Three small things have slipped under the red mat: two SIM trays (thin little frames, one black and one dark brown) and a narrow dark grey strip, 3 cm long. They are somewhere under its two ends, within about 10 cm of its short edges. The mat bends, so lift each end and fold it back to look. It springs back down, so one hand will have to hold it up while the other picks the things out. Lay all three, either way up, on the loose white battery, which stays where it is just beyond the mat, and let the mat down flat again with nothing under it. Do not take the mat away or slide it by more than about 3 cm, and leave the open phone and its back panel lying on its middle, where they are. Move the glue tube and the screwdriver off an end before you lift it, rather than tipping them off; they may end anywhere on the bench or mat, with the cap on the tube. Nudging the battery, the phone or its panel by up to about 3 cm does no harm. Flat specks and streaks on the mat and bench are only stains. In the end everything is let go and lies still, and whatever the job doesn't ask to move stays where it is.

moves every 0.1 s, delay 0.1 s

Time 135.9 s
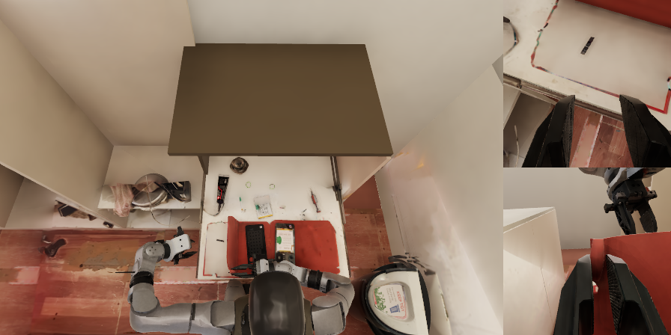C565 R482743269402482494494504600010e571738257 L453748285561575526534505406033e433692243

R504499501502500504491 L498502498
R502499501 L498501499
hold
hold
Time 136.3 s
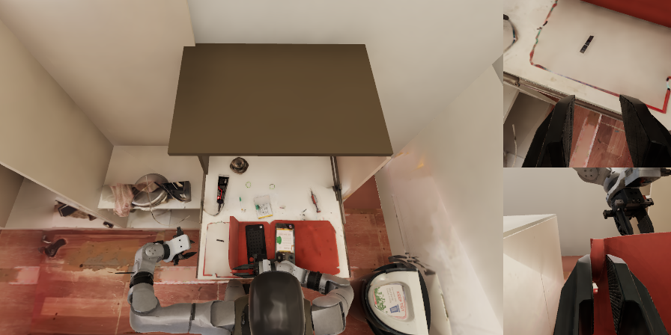C565 R483743269403478494493503600010e570738255 L453748285561575526535504406033e433692243

hold
hold
hold
L505502503500506501500
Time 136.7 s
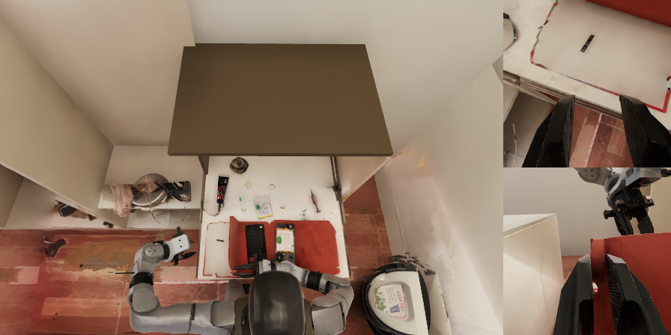C565 R483743269403478494493502600010e570738255 L453748285561575526535504407033e433693243

L509504507501512501500
L511507508500517504500
L509510506499518506500
L511515504497518506500
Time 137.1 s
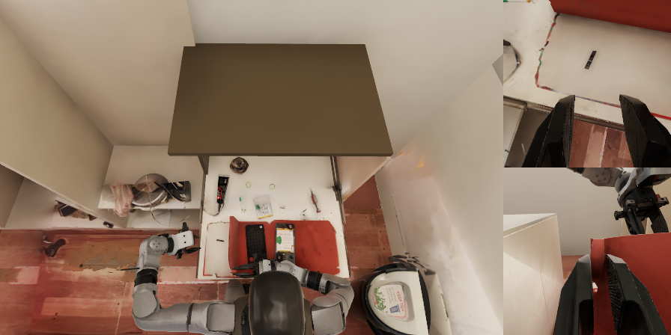C565 R483743269403478493493502600010e571738255 L456748289565573520522508403033e432703244

L514516505498518506500
L515516505498516506492
L513515503498513505492
L511513502499510503500
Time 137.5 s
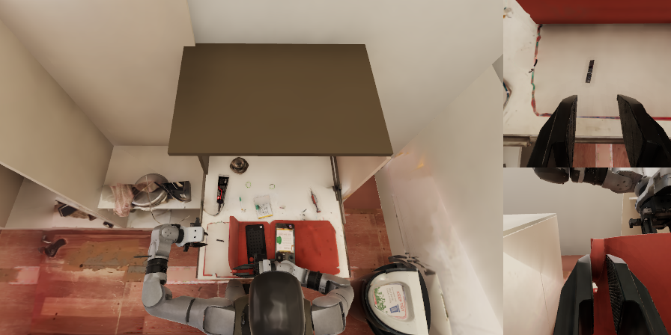C565 R483743269403478493493502600010e571738255 L461753292565576507501508400027e434711251

L510509503500509503500e504501513
L506505502500506502500e502496509
L506504501500505501500
L507505500500504500500
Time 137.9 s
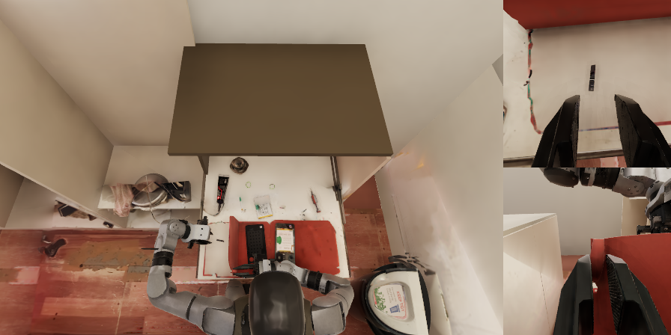C565 R483743269403478494493502600010e571738255 L464756293563578500492506401025e436713256

L508503503501505501500
L507503503501505501500
L507503504501505501500
L506503503501505501500e503496508
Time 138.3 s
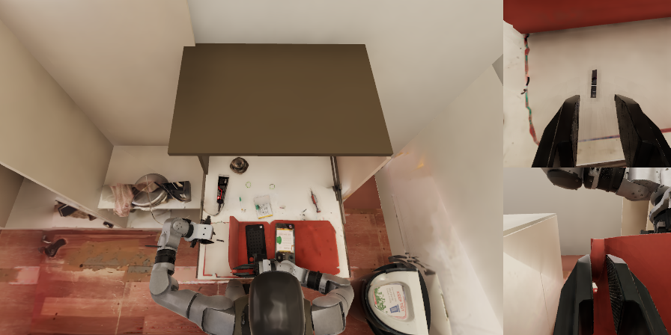C565 R483743269403478494493502600010e571738255 L466757294563578497489506401025e437714258

L504501502501504501500e501494506
L502500499
L502500499
L502498501
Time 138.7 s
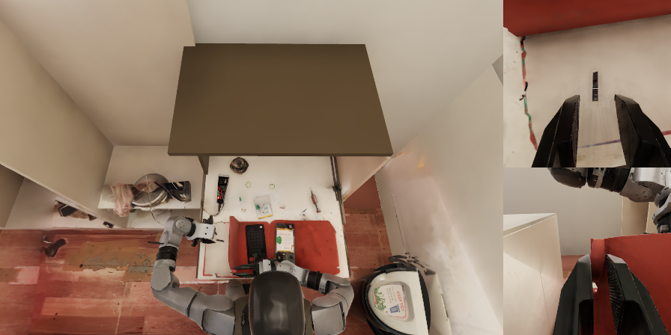C565 R483743269403478494493502600010e571738255 L467758294562578495485505401025e438713260

L502498501
L502498501
L501498501
L501498501
